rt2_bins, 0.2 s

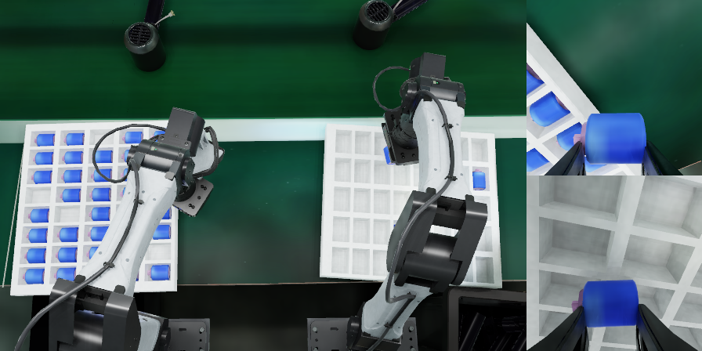R 358 -272 84, -3 1 -100, -99 -17 3, 33. L 265 134 106, 3 0 -100, -52 -85 -2, 36. Camera 49 -9 1060, 26 0 -97, -1 -100 0

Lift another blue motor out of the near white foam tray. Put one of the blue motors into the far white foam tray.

0 125 151 128 128 129 136 197 126 150 128 129 127 141 192
